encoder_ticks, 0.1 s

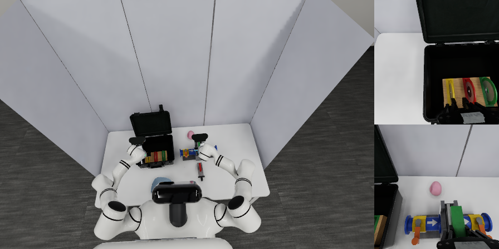R joints 48 101 -127 -79 27 70 57, 482 -138 179, 53 1 -85, 6 -100 3, 25. L joints -42 -98 111 74 147 74 -220, 455 242 149, 37 4 -93, 10 -100 0, 19. Camera -125 -44 1376, 56 -1 -83, -4 -100 -2
2599,3194,601,1150,2350,2847,2701,25,1569,935,3309,2889,3718,2893,-455,19

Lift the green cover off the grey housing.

2553,3155,518,1017,2306,2888,2810,0,1569,935,3309,2889,3718,2893,-455,20
